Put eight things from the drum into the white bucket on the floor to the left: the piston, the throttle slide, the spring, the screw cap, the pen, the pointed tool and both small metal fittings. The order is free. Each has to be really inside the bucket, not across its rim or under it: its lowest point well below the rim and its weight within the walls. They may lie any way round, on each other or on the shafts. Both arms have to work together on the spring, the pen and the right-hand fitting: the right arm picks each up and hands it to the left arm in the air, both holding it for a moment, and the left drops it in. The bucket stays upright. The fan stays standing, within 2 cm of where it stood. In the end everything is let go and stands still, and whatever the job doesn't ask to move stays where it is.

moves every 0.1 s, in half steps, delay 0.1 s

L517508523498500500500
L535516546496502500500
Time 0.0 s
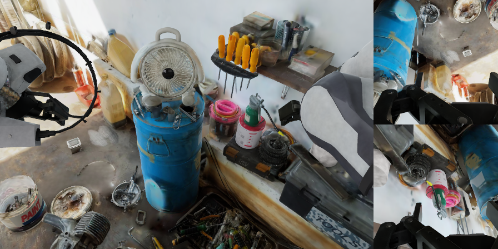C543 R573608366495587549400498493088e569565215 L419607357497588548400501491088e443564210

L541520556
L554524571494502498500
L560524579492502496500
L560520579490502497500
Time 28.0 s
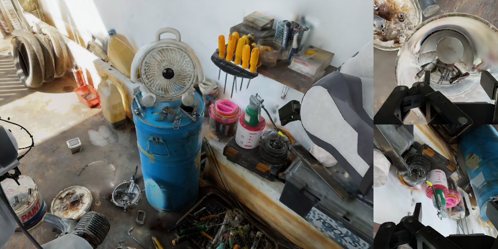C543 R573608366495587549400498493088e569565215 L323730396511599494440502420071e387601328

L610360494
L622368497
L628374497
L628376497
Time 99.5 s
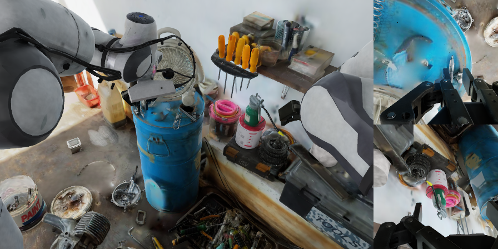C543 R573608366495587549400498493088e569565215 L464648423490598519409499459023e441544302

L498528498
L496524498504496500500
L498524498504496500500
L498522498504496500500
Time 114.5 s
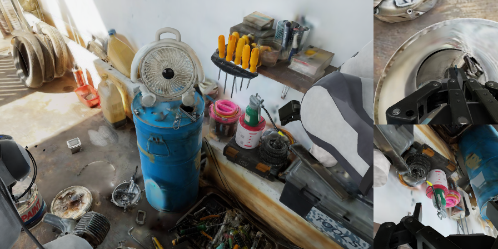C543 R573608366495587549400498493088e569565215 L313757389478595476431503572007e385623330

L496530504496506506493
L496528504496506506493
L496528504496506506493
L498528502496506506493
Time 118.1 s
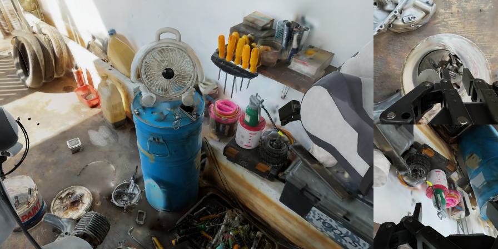C543 R573608366495587549400498493088e569565215 L319720395475594477433500574023e392591329

L644402500498498498500
L642406500502500494500
L642408500506500492500
L644412502507500490500
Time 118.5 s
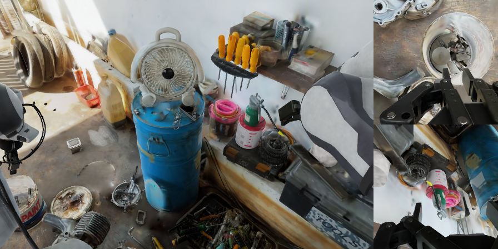C543 R573608366495587549400498493088e569565215 L338706400476595478435501576023e401577327

L646414502509500487500
L648416504509500485500
L648416504511502483500
L634426501509502485500
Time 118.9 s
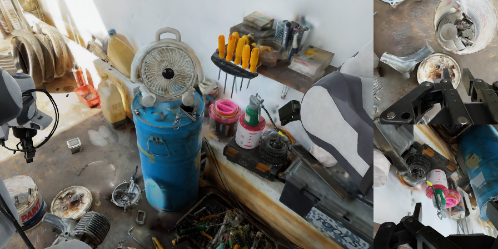C543 R573608366495587549400498493088e569565215 L357694405482597484437501578023e407566322

L620436497509502485500
L608444494507502486500
L578462490505502490500
L576464492505504490500
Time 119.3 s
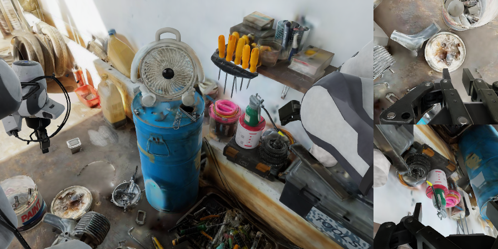C543 R573608366495587549400498493088e569565215 L372685408487599489438501579023e412559318

L580462496505504490500
L592456501507506488500
L574462496505504490500
L576460496507504490505
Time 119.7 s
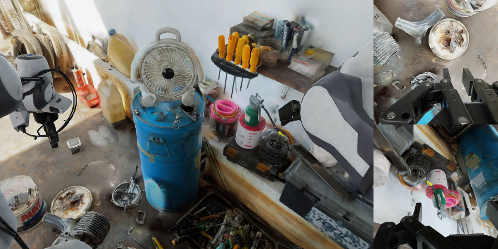C543 R573608366495587549400498493088e569565215 L383679411493600493440501580023e416555314

L580458496507504490505
L590454499509506487505
L572462496508504492500
L574460496508504492500
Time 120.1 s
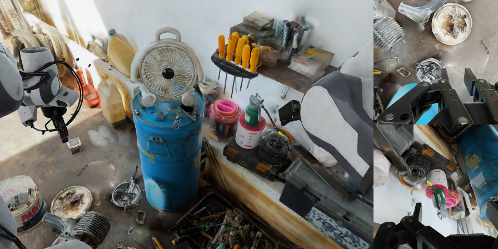C543 R573608366495587549400498493088e569565215 L392674413497600497442501581028e419553312

L576460498507504490500
L588456501509506487500
L570466496506504492500
L572464496508504492500
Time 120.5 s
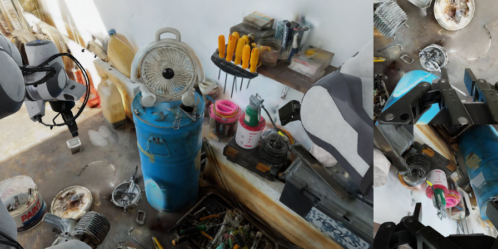C543 R573608366495587549400498493088e569565215 L402668416502600501444500583028e422550309

L576462498508504492500
L588458501507506490500
L570466498506504492500
L572464498506504492500
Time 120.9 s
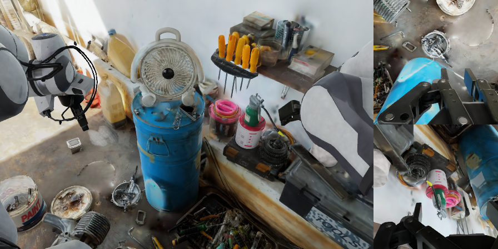C543 R573608366495587549400498493088e569565215 L412663419507600505446499584028e424548307

L574462498508504492500
L584458499507504490500
L568466494506504494500
L570466494506504494500
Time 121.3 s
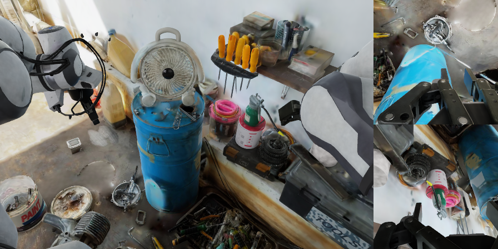C543 R573608366495587549400498493088e569565215 L422658422511599508448499585028e427547306

L574464496506504492500
L584460499505504490500
L564468496506502494500
L566466498506502494500
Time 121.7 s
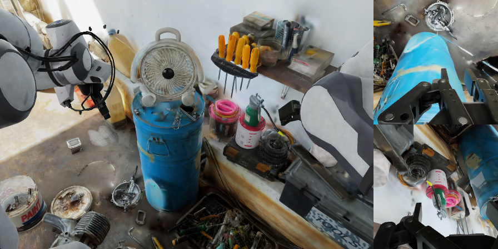C543 R573608366495587549400498493088e569565215 L434652424516598512450498587028e430546304

L570462502506502494500
L583458507506502492500
L566466506504500494500
L564466506504500494500
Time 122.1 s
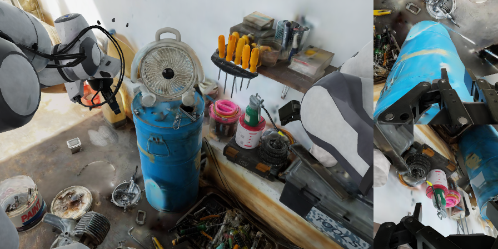C543 R573608366495587549400498493088e569565215 L444647426519597514453496588028e432545303

L560468507502498494500
L558468507502496494500
L556470505502496494500
L544476500500494496500
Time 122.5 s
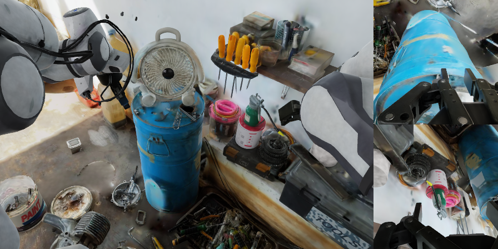C543 R573608366495587549400498493088e569565215 L450644428521597516454495589028e433545303

L538480498498494496500
L532482496498494498500
L530484496498494498500
L528486496498494498500
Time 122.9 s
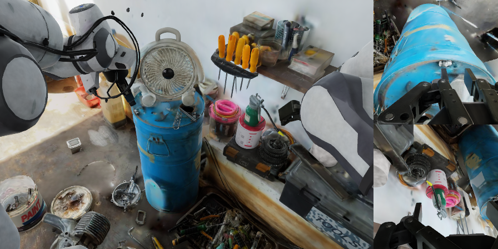C543 R573608366495587549400498493088e569565215 L454642429522596516454495589028e434545303

L526488497496494498500
L526488497496494498500
L524488497498494498500
L520492497498494500500
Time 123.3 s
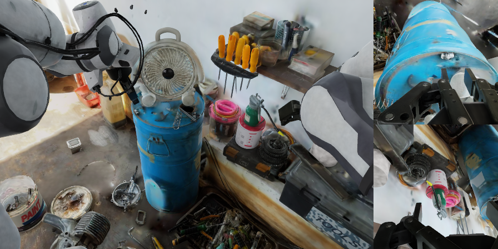C543 R573608366495587549400498493088e569565215 L457640429522596516454496589028e435545303

L514494495498492500500
L510496495498492500500
L508498496498494500500
L506498494498494500500
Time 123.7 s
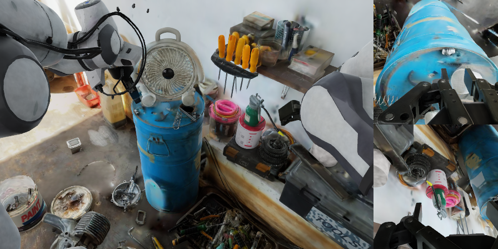C543 R573608366495587549400498493088e569565215 L458640429522596516454496589028e435545303

L506498494498494500500
L506498494498494500500
L506498494498494500500
L506498494498494500500
L506498494
L504498494
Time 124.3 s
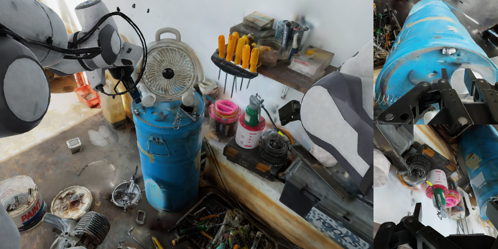C543 R573608366495587549400498493088e569565215 L459640429522596516452496588028e435545303

L502498494
L500498496
L498500496
L498500496
